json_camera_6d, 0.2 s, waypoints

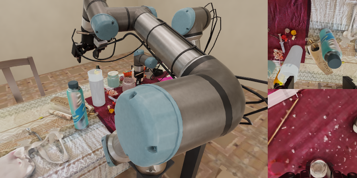R 38 4 1312, 1 87 50, -14 50 -86, 32. L -215 -141 763, -30 58 76, -74 36 -57, 87. Camera 688, 0 -86 -50
{"right": {"position": [0.038, 0.004, 1.312], "rotation": [0.990, 0.064, -0.122, -0.138, 0.497, -0.857], "gripper": 0.032}, "left": {"position": [-0.215, -0.141, 0.763], "rotation": [0.601, 0.732, -0.321, -0.740, 0.359, -0.569], "gripper": 0.087}}

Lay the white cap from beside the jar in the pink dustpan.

{"right": {"position": [0.083, -0.045, 1.299], "rotation": [0.996, 0.038, -0.077, -0.086, 0.500, -0.862], "gripper": 0.000}, "left": {"position": [-0.215, -0.141, 0.763], "rotation": [0.601, 0.732, -0.321, -0.740, 0.359, -0.569], "gripper": 0.088}}
